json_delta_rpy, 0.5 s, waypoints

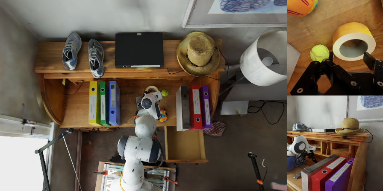R 664 -81 263, 43 -14 -89, 30 95 -1, 71. Camera 261 -41 1794, 24 3 -97, 10 -99 0

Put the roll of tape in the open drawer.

{"arm": {"position": {"x": 8.1, "y": -23.9, "z": -57.4}, "rotation": {"roll": 0.8, "pitch": 0.6, "yaw": -13.8}}}
